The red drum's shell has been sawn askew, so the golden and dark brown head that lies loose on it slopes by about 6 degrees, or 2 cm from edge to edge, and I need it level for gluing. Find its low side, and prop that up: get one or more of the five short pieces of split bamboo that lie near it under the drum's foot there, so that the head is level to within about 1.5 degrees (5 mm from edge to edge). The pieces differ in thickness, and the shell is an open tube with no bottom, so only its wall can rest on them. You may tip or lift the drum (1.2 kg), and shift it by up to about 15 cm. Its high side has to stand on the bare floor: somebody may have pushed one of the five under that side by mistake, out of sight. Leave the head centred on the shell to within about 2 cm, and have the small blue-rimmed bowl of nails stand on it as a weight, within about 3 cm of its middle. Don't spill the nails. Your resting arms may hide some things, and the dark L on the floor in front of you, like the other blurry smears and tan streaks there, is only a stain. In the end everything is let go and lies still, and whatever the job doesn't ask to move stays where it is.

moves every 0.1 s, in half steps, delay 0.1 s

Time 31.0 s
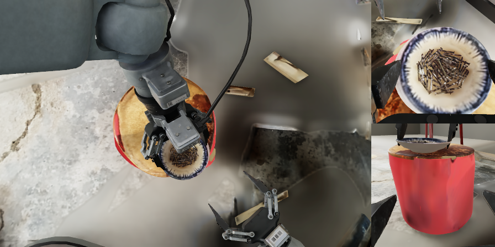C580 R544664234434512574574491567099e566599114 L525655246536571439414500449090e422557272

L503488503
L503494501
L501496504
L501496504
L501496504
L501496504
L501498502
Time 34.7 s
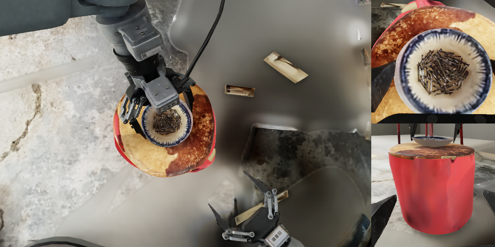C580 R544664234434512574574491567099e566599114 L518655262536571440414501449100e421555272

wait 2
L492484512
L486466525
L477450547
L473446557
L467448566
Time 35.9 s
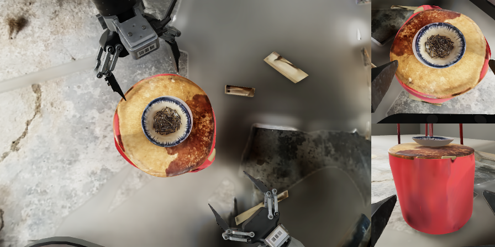C580 R544664234434512574574491567099e566599114 L508636278537571439414501449101e416545273

hold
hold
hold
hold
hold
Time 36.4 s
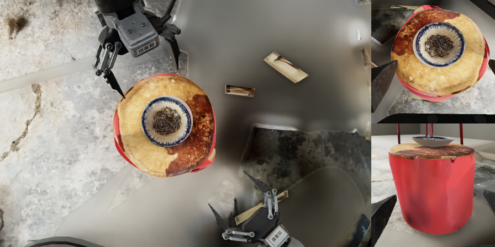C580 R544664234434512574574491567099e566599114 L508636278536571439414501449101e416543274

hold
hold
hold
hold
hold
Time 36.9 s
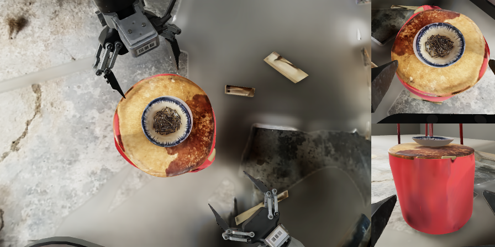C580 R544664234434512574574491567099e566599114 L508635278536571440414501449101e416543274

hold
hold
hold
hold
hold
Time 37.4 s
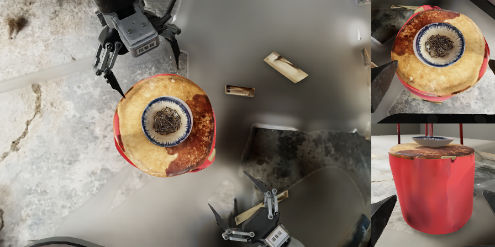C580 R544664234434512574574491567099e566599114 L508635278536571440414501449101e416543274

done
